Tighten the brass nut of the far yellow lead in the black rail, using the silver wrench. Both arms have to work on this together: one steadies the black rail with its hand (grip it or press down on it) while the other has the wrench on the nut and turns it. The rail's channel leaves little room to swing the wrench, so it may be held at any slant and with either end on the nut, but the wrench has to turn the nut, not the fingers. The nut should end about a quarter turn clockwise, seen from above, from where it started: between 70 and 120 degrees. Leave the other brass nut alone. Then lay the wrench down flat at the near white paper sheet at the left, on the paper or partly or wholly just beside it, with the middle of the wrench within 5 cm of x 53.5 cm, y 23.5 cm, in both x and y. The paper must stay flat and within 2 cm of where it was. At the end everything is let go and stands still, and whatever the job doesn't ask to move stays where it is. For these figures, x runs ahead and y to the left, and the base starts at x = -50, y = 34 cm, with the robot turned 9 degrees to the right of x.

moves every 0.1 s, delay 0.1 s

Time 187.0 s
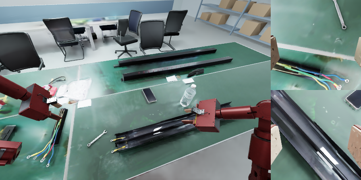C545 R561630329439572532536490593058e614630260 L410619326531595511531501405069e365605280 E500545

R453525495497481512495 L512516494499535502494
R453526495497481511494 L512517494499535502500
R453524495498481512495 L512517494500535502500
R453524495497481512494 L512517494501535502495
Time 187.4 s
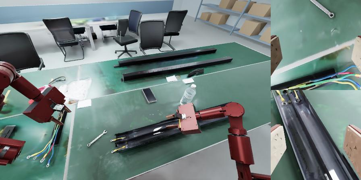C545 R540642327420560508508498600050e605632260 L415627323528596493475500403063e368604282 E500545

R454524495497481511495 L512516494501535502495
R455523495497482511494 L512516494500535502500
R455523496497482511495 L512516495501535502500
R467516497498487508500 L512517495502535502495
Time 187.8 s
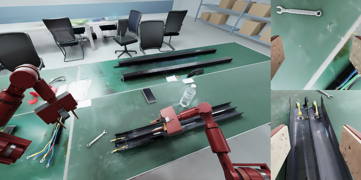C545 R521653325413545481479500598043e595629267 L420634321519596481427501431059e373602285 E500545

R479509498498492505500 L512517494502535502495
R490504500499496502500 L512516494502535501500
R497500500 L512516495502535501500
L512517495502535501495
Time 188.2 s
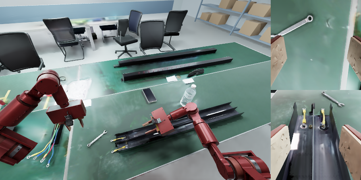C545 R515655324413541474472501596043e590625273 L426641318505597478402501481055e378602288 E500545

L512517496502535500495
L512517495502535500500
L511517495502536500500
L511517495502535500495
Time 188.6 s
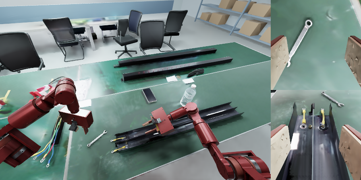C545 R515655324413541474472501596043e590625273 L431649316493598481407501536050e382602289 E500545

L512516495502534499495
L509512497501525499500
L506508498501516500500
L503504499501508500500
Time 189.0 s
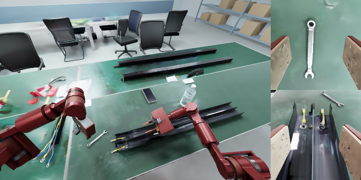C545 R515655324413541474472501596043e590625273 L435654315488598487429500570046e384602289 E500545

hold
hold
hold
R500504500500500500495 L502504502502500497500
R500508499500500500495 L505508504505500495500
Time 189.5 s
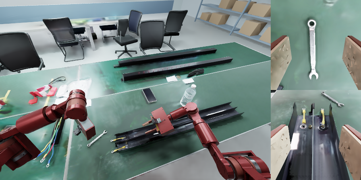C545 R515655324413541474472501596040e590625273 L436655315490599489430501571046e383603288 E500545

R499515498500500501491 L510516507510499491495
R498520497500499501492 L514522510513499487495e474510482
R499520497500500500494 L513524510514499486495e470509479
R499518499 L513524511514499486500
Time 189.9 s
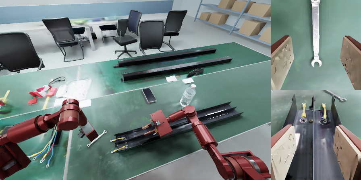C545 R514663324412541474471500596030e589625273 L441663319508599508429500570039e375608281 E500545

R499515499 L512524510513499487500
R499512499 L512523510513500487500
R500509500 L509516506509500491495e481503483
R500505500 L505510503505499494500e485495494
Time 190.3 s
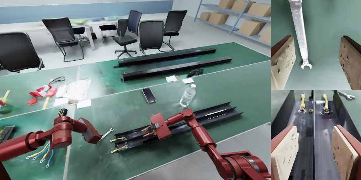C545 R514669323412540474471500596029e589625273 L447672322525594525428501570035e367614271 E500545

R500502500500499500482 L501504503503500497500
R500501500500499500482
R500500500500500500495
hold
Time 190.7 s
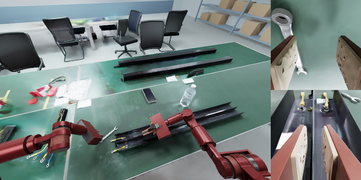C545 R514669323412540473471500596012e589624274 L447673324528592528428501570034e364613270 E500545

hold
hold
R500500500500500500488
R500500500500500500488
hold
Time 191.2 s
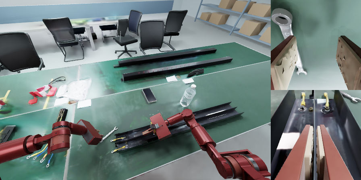C545 R514669323412540473471500596002e589624274 L447673324528592528428501570034e365613270 E500545

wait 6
L505500502
L510500504
L519500507
L527500509e520493521
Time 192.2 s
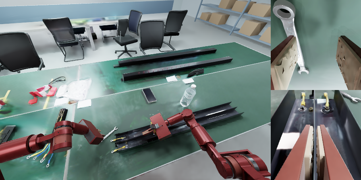C545 R514669323412540473471500596002e589624274 L451673325528592528428501570034e368612273 E500545

L528500510e520490523
L526499511
L519499508
L513499504
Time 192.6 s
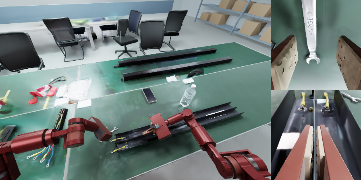C545 R514669323412540473471500596002e589624274 L462673329528592528429500570034e376610279 E500545

L506500502
Le500496504
Le498496503
hold
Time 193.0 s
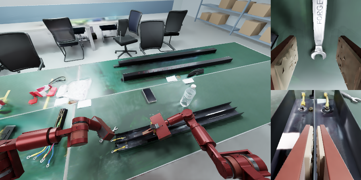C545 R514669323412540473471500596002e589624274 L463673330528592528429500570034e378610281 E500545

hold
hold
L500502500501500500494
L500503500501500500494
L499504500
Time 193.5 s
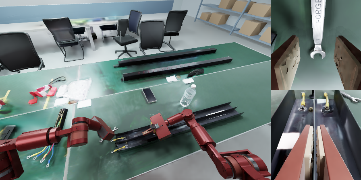C545 R514669323412540473471500596002e589624274 L464674330528592528429500570029e378610281 E500545

L500503500
L500503500
L499503500e499495504
L499503500e499495504
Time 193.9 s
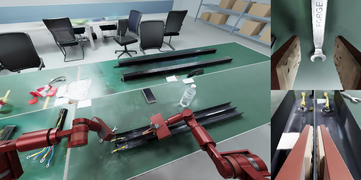C545 R514669323412540473471500596002e589624274 L463676330528592528428500570028e378610281 E500545

L499502501
L500502500
L500502500
L500502500
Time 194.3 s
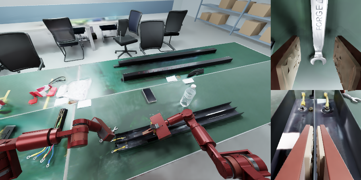C545 R514669323412540473471500596002e589624274 L463676330528592529429500570028e377609281 E500545

L500502500
L500503500
L500503500
L499503500
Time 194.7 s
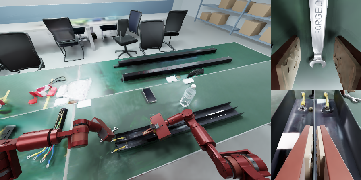C545 R514669323412540473471500596002e589624274 L463677330528592529428500570028e377610281 E500545

L500502500
L500502500
L500501500500499500471
L500500500500499500471e500496504
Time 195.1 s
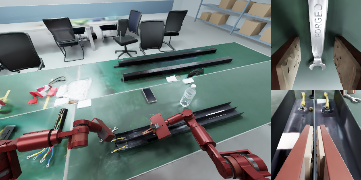C545 R514669323412540473471500596002e589624274 L463678330528592529428500569009e377610281 E500545

L500500500500500500491e499495504
L499500501500500501491
L500500500500500500491
hold
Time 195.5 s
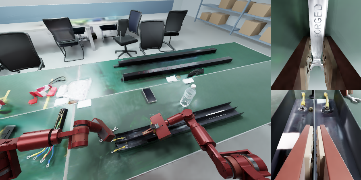C545 R514669323412540473471500596002e589624274 L463678330527592529428500569009e377609281 E500545

hold
hold
hold
L502493498499495501491
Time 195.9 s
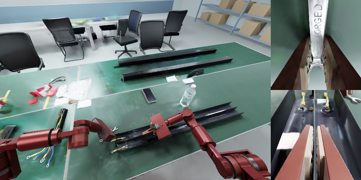C545 R514669323412540473471500596002e589624274 L463678330527592529428500570009e379609282 E500545

L503485497498491502491
L509478494494483502491
L513474491491475502491
L518477490489471501491
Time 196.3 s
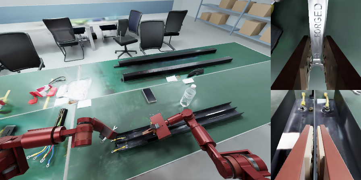C545 R514669323412540473471500596002e589624274 L466669327517595526412503547009e387608285 E500545

L520481491488468500491
L522483492487467499491
L522483493487466499491
L521483495487466499491
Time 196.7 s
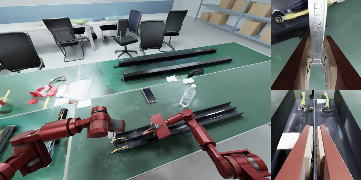C545 R514669323412540473471500596002e589624274 L474662324507599513400507494009e404606289 E500545

L521484498487466498491
L520485499487466499491
L519486500487467499491
L517489502490467494491e508491505
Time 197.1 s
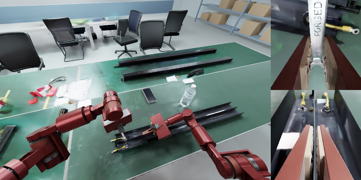C545 R514669323412540473471500596002e589624274 L482656324506600496418503442009e416602291 E500545

L514491503493466490491e492500502
L510493505495466488491
L509494504497466487491
L507496503497466487491
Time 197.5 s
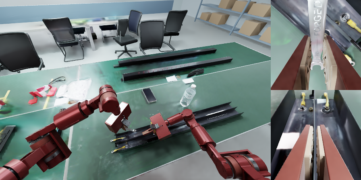C545 R514669323412540473471500596002e589624274 L488652325527596496461507408009e413606289 E500545

L505497503497466487491
L503498503497466487491e482525480
L502498502497466487491e484525477
L501498501499466487491
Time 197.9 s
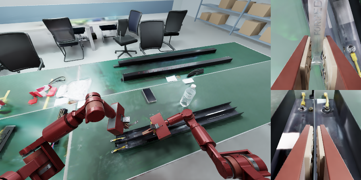C545 R514669323412540473471500596002e589624274 L490650326544589511516504401009e407617279 E500545

L501500500501467487491
L500501497504467488491
L499502494507465490491
L499507493506472492491
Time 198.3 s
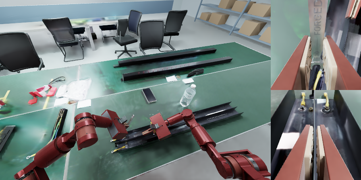C545 R514669323412540473471500596002e589624274 L489650326545579542566502425009e406629263 E500545

L500511493505478494491e506516463
L499516497503486496491e499509476
L500520498502494498491
L499520500501497500491
